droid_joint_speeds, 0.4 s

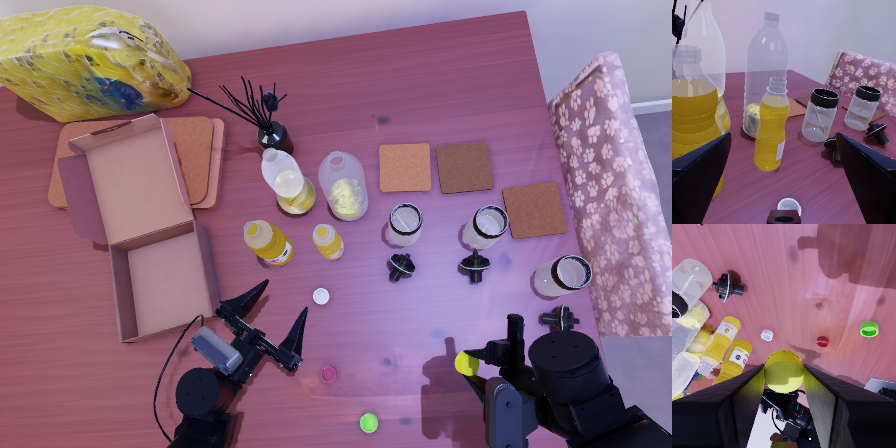R joints 24 77 75 -59 -21 -62, 262 -117 204, 25 51 -82, -96 4 -27, 31. L joints -12 89 18 66 23 -8, 356 169 146, 83 -55 -8, -54 -83 15, 85. Camera 298 -5 851, 25 12 -96, 1 -99 -12

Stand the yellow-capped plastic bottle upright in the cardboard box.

[0.12, 0.44, 0.69, -0.75, 0.44, 0.04, 1.00, 0.00, 0.24, 0.03, 0.29, -0.49, 0.14, 0.03]
